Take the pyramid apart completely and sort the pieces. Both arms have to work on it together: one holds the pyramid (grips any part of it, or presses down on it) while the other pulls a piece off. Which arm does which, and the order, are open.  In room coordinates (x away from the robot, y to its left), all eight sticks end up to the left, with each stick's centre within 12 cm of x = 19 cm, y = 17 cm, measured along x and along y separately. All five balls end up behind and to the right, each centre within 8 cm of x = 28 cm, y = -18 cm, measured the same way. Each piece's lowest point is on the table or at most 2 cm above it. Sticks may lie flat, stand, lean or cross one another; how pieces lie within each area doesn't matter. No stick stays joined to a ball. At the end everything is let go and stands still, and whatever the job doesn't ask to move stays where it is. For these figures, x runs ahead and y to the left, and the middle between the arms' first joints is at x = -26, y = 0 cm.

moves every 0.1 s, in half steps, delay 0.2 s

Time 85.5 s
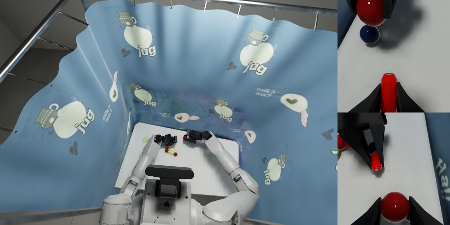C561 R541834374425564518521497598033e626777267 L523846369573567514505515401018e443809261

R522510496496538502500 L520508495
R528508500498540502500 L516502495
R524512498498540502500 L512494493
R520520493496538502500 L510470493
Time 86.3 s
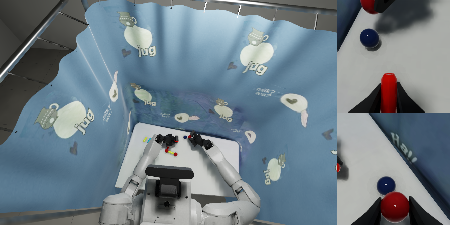C561 R553837378447563557571497570033e625783250 L525842369573567514506514401018e444809260

R508522495496536504500 L458496477494470498490
R506520498498530504500 L454506467492466499490
R500522496498522504500 L451506465492462499490
R496530494498510504500 L450502467494460496490
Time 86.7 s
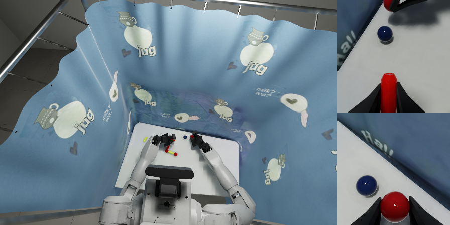C561 R558840381464562570588497548033e619789244 L516836368569568526524512404018e443811253

R496536494 L458498469494462494490
R498528496 L458504469494462494490
R498518496 L456508469494462494490
R496508496500500502514 L454510469494462494490
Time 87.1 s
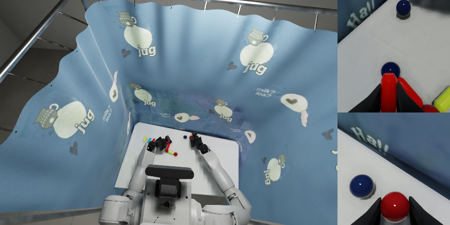C561 R558845380468562572591499541033e615793241 L503838364559569541550508414018e445811237

R494504496500500502513 L456512469494462494490
R494502496500500502509 L458512473494460494490
R496504494 L458512473493460492490
R497498492 L470508476495468492490e535488453
